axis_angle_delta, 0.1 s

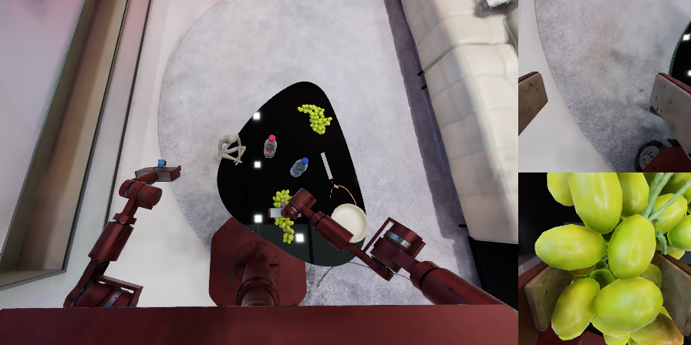R 290 -123 68, 0 -1 -100, 2 -100 1, 52. L 495 408 195, 48 1 -88, 0 -100 -1, 74. Base. Head 0 76. Camera 271 -1 995, 25 -1 -97, 0 -100 1

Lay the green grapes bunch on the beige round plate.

right gripper: 1.1
left position: 0.0 0.0 0.0
base: 0.0 0.0 0.0
